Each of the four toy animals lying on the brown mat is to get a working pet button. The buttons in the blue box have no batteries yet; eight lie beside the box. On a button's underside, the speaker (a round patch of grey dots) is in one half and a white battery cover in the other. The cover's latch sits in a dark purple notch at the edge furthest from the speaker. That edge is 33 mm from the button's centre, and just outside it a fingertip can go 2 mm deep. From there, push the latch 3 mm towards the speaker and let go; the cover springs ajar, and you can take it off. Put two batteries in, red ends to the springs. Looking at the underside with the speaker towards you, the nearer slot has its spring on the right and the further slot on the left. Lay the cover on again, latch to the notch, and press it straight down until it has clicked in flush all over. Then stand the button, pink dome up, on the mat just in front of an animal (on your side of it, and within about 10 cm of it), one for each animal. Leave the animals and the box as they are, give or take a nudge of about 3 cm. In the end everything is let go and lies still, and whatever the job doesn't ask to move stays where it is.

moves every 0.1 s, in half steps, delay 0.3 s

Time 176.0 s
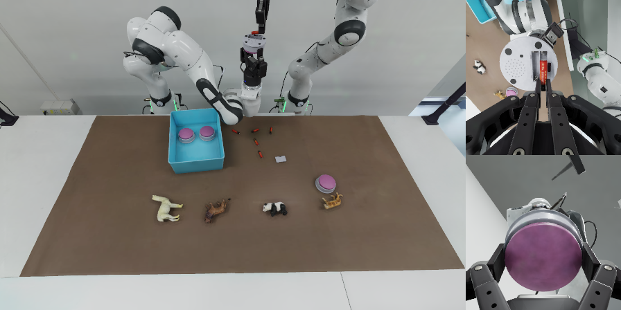C554 R520600447494400496554500416079e431604461 L527595452507600498525500597009e612590478

hold
L498496498
L498496498
L498496498
L498496498
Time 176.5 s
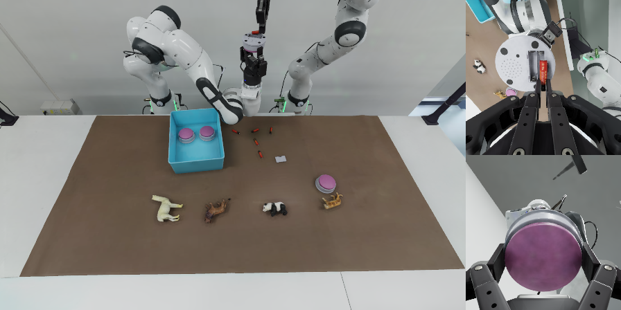C554 R520599448494400496554500416079e430604461 L527595453508600497525501597009e613590477

L498496498
L498496498
L498496498
L500496496
L500498496
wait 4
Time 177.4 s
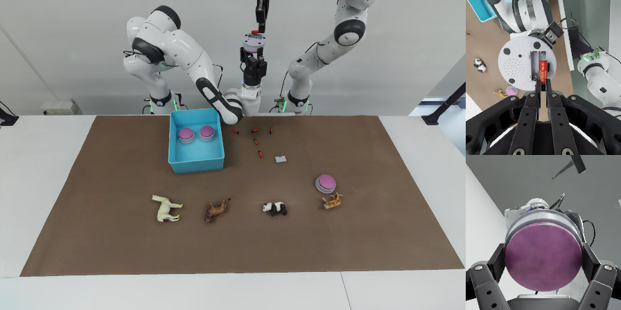C554 R520599448494400496554500416079e430604461 L527595453508600497524501597009e612590478

hold
L500508502
L502518502
L502518502
L502522502
L502526500
L502524500
